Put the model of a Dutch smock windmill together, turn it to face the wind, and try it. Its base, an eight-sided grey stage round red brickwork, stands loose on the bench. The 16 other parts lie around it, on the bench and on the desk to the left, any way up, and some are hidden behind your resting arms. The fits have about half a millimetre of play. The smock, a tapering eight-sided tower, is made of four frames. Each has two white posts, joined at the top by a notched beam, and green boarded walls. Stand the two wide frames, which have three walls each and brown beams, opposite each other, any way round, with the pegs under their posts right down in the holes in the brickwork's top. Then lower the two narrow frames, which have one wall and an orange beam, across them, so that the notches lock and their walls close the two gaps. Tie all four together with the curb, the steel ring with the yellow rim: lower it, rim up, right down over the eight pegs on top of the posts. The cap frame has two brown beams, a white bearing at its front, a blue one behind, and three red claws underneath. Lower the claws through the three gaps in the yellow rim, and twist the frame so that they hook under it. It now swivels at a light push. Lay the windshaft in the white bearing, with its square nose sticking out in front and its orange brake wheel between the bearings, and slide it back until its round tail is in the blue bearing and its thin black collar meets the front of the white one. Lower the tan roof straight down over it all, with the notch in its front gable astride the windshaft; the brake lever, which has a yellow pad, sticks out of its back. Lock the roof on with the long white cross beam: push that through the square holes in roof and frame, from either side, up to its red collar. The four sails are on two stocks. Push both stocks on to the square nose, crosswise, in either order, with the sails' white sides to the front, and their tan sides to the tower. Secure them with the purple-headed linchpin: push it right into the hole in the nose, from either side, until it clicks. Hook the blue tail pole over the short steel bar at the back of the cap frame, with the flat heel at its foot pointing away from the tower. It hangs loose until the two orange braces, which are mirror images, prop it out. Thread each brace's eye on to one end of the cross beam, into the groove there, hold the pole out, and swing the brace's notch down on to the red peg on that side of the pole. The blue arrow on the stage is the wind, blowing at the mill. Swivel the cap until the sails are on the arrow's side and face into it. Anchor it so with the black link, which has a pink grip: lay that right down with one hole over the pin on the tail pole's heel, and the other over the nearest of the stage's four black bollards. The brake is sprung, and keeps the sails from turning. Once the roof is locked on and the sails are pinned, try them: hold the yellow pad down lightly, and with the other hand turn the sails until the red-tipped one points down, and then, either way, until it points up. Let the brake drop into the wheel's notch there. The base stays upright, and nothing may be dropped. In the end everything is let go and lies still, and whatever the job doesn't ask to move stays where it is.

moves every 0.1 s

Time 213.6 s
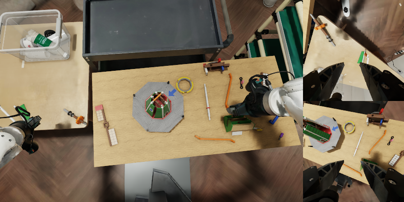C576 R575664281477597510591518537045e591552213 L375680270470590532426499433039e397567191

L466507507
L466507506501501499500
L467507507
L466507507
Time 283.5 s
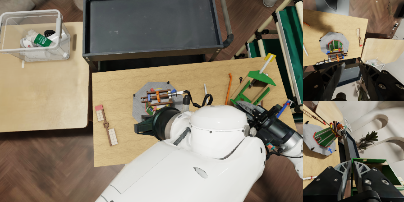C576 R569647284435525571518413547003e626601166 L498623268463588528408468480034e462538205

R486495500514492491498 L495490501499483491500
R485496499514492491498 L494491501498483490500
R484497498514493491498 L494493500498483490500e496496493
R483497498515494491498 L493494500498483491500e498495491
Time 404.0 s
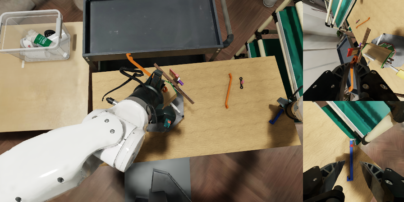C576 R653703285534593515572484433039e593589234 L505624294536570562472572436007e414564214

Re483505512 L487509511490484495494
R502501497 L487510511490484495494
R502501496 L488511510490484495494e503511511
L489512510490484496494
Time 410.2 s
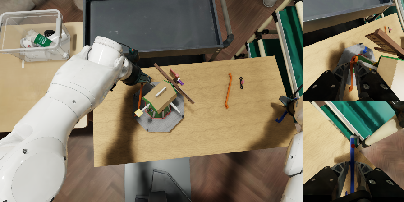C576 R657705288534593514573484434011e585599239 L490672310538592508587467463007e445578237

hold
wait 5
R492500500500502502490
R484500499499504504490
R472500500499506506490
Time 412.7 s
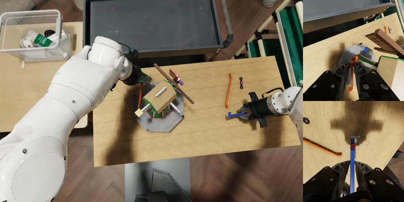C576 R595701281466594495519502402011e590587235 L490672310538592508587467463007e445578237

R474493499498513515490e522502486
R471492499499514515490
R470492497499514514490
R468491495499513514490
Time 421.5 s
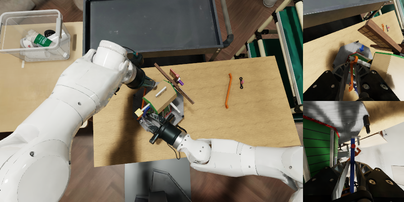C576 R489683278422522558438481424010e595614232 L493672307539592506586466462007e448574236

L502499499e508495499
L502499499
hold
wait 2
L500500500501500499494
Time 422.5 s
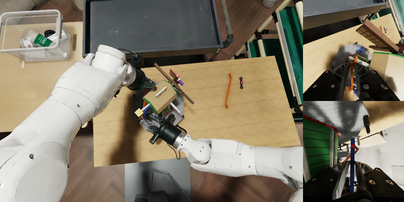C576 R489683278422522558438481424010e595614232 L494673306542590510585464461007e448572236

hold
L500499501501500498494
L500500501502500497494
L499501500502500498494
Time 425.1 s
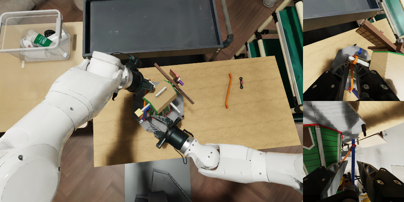C576 R497681274423523560436481425027e602611226 L494673307547587514583462459007e445571235

R529491486497505497515
R530490489495507496509
R531490492494508496500
R532491495493509496500e524489467
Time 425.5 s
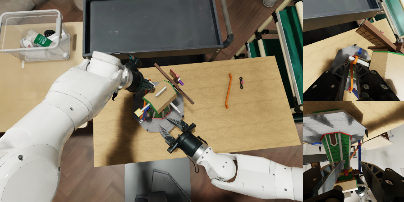C576 R511678270432533565427480434039e613605216 L494673307547587514583462459007e445571235

R533495497492510495500e522492465
R533496500492511496500
R533498501492512496500
R534503502491512496500
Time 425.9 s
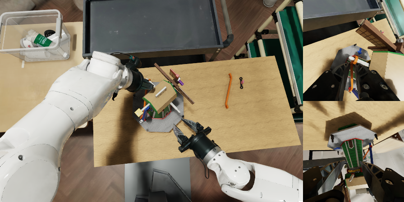C576 R526678271447546571416479450039e620602203 L494673307547587514583462459007e445571235

R532504503491511496500
R533505505492511496500
R533506506492511496500
R533508507493510496500
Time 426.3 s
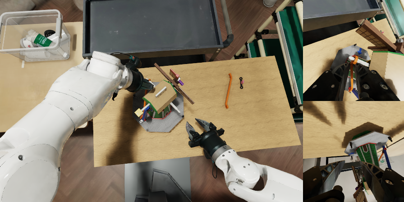C576 R540681273462558572408480467039e623601195 L494673307547587514583462459007e445571235

R531507508494509497500
R533509509493510497500
R533509510493510496500
R533510512493510496500
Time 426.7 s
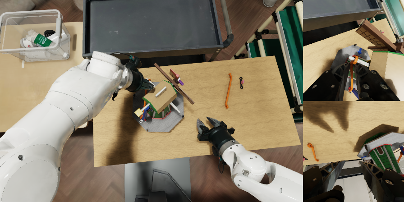C576 R553686277476568569403482483039e624601192 L494673307547587514583462459007e445571235

R532511513494510497500
R531512513494509497500e499503503
R531513512493509497500e499503505
R531515513493510497500
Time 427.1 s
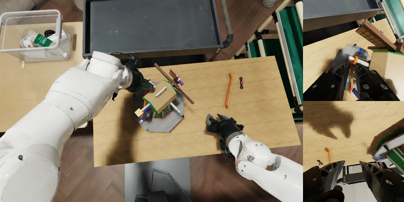C576 R566691282488575565401486499039e624601194 L494673307547587514583462459007e445571235

R530515513493510497500
R529515514493510497500
R529515514493510497500
R527514513494509497500
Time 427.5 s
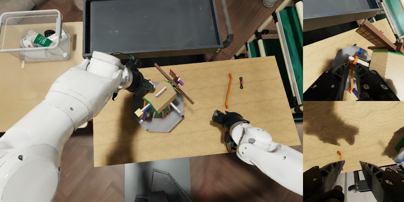C576 R578698287501582557402491515039e621600201 L494673307547587514583462459007e445571235

R523512511495507497500
R518509509495506498500
R510504506497504499500
R508504505499503499500e499505503
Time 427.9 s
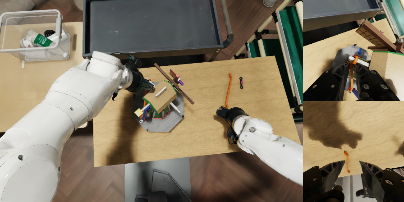C576 R584701291507585552403494523039e620600205 L494673307547587514583462459007e445571235

R508506504498503499500e498505504
R509505504497503499500
R507503505
R506503504499502499500
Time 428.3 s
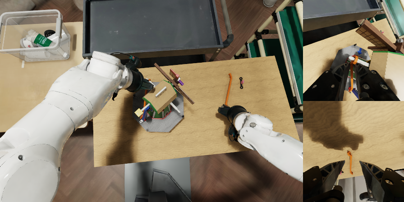C576 R588703292511586549404496527039e619602207 L494673307547587514583462459007e445571235

R504503502
R504502503499501500500
R505503503499502500500
R504502504499502500500
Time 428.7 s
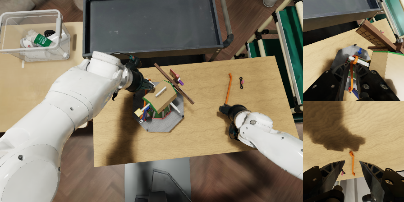C576 R590704293512587548404497529039e618602208 L494673307547587514583462459007e445571235

R501501502
hold
hold
hold
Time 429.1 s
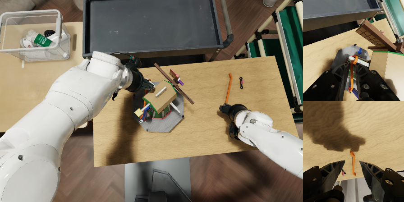C576 R590704293513587547405498530039e617602209 L494673307547587514583462459007e445571235

R499512507499499499488
R499523514499499499488
R502525514500500499493
R506524512
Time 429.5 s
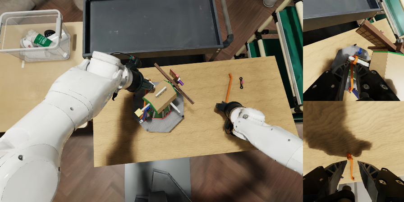C576 R589713298513587547404499529028e614605215 L494673307547587514583462459007e445571235

R504516508
R503509505
R502504503
R501502501
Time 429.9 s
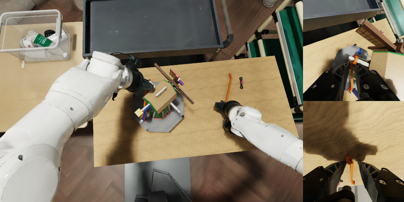C576 R590716300513587547404499529028e611607218 L494673307547587514583462459007e445571235

R501500501500500500472
R500500501500500500472
R500500501500500501485
R500500501500500501494
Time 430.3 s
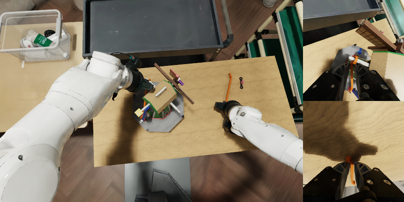C576 R590716300513587547404499529006e612607218 L494673307547587514583462459007e445571235

R500500500500500500494
R501500500500500500494
R501488500
R500477500
R499471502
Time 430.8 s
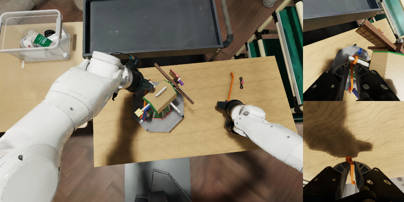C576 R591711300513587547404499529006e613605216 L494673307547587514583462459007e445571235

R498472502
R499483501
R499494501
hold
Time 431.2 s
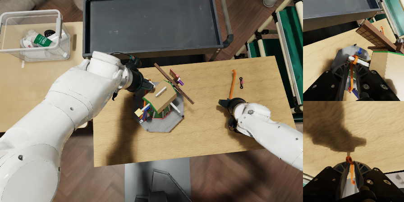C576 R590705300513587547404498529006e615602213 L494673307547587514583462459007e445571235

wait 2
R497496494499496498494
R493492488498492497494
R487489480498487495494
R484486475498484494494
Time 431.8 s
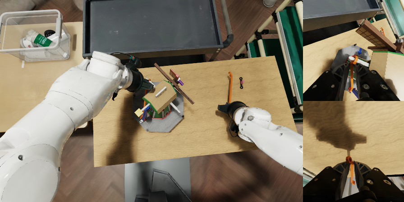C576 R587701294512588547401505515006e617600209 L494673307547587514583462459007e445571235

R481485473497483494494
R482484475497482494494
R481484476497482494494
R481485476498482494494
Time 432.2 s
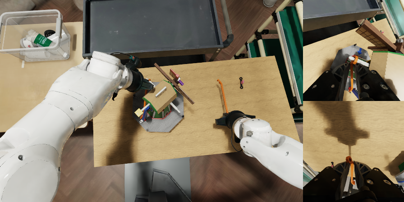C576 R580695283508589546402515488006e621598202 L494673307547587514583462459007e445571235

R480485478498482494494
R480485478497482494494
R479484481498482494494
R479485482498482494494
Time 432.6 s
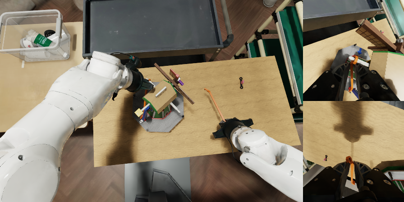C576 R573689274505590544411524462006e623597197 L494673307547587514583462459007e445571235

R479486484498482494494
R479486486498482494494e502501495
R479486487498482494494e501500498
R478485488499482495494
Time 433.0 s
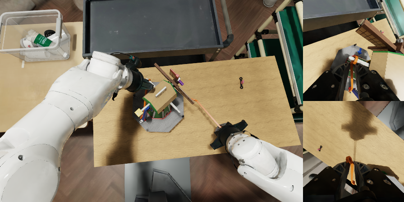C576 R564683267502591542427530439006e623597196 L494673307547587514583462459007e445571235

R478485490499481494494
R477485492498482494494
R476485494498482494494
R477485495499481494494
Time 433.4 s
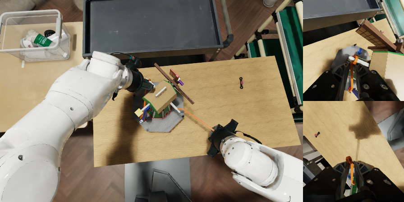C576 R555677263498592540449533421006e621592200 L494673307547587514583462459007e445571235

R479486496499481493494
R479486498498482493494e483465522
R478486500498482493494
R479486503499482493494
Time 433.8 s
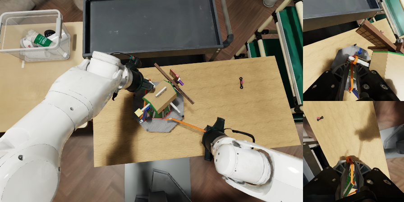C576 R545672261497593536477534409006e613578209 L494673307547587514583462459007e445571235

R478487505499482494494
R477486507499482494494e465455517
R477485510499482494494e459452514
R481485511499482493494
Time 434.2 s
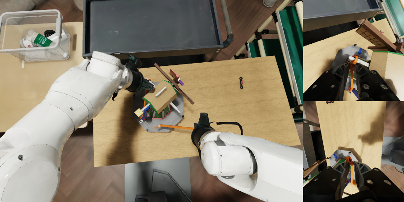C576 R535666263495594533506533406007e599563215 L494673307547587514583462459007e445571235

R479488512499482494494
R477490512498482494494
R484503513499488496494e469487513
R492513513501495498494e479498514
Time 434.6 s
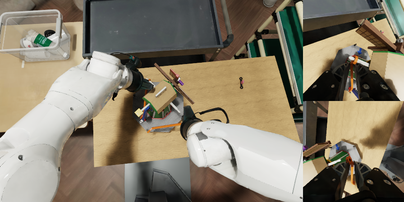C576 R527665267495595530528531409007e587556220 L494673307547587514583462459007e445571235

R498518508499498498494
R498511505
R497506507501500499494
R495505508
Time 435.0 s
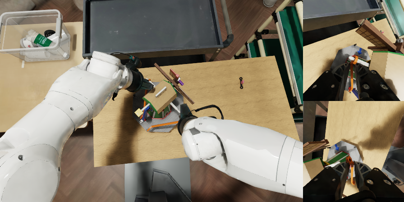C576 R526669270496595530529530409007e583557224 L494673307547587514583462459007e445571235

R494504507
R495503507501500499494
R496503506
R496503505
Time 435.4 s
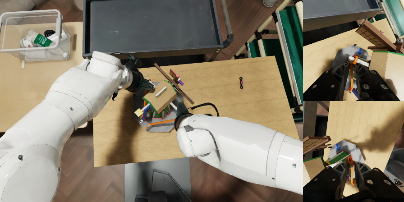C576 R524671272497595531530531410007e580558226 L494673307547587514583462459007e445571235

R496502505
R496502505501500499494e490498503
R497501504e490497502
R500501502
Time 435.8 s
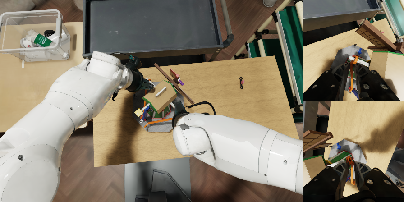C576 R522671274498595532530531410007e578558227 L494673307547587514583462459007e445571235

R501500502
hold
hold
R500500503
R499499504
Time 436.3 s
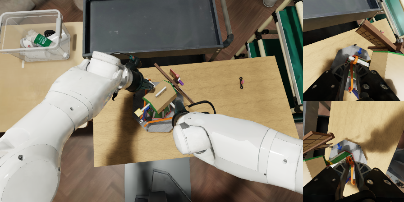C576 R522671274498595532530531410007e577558227 L494673307547587514583462459007e445571235

R498499504
R497500504
R497501503
R497500502
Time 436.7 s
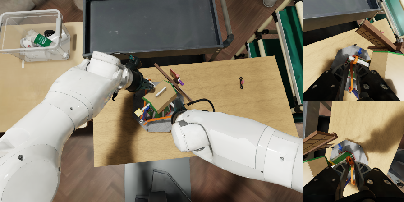C576 R522671276498595532530531410007e576558228 L494673307547587514583462459007e445571235

R496500503
R495500504
R495500505
R495500505e491498502
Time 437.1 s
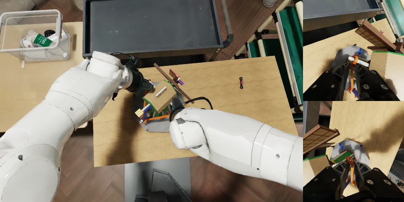C576 R520671277498595532530531410007e575558229 L494673307547587514583462459007e445571235

R496499504e492498502
R498499504
R498500503
R498500501
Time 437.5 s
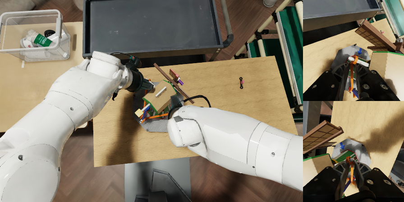C576 R519671278498595532530531410007e573558229 L494673307547587514583462459007e445571235

R499500501
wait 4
R499500500500499499494
R498499500500498499494
hold
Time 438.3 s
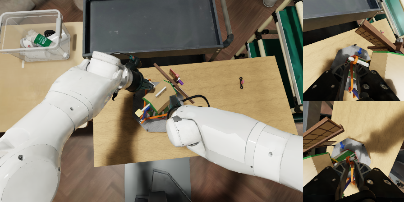C576 R519671278498595532531531410007e572558229 L494673307547587514583462459007e445571235

hold
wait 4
R500500500501500500494
R500500500502500499494
R501501499503500498494
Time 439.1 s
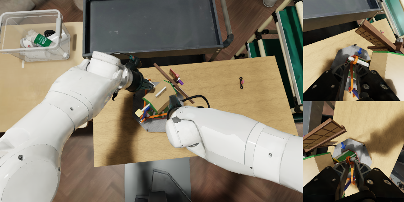C576 R519671279499594534532533411007e572558229 L494673307547587514583462459007e445571235

R501501498503500498494
R501501498502500498494
R500501499501500498494
R500501499501500498494
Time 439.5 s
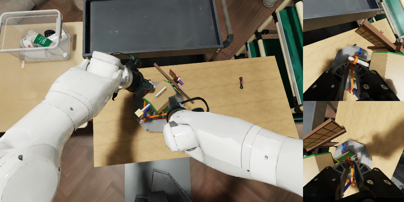C576 R519671279502593537533535412007e570557229 L494673307547587514583462459007e445571235

R500501499502500498494
R501501499502500498494e490495499
R501501499501500498494e488494499
R502501500502500497494
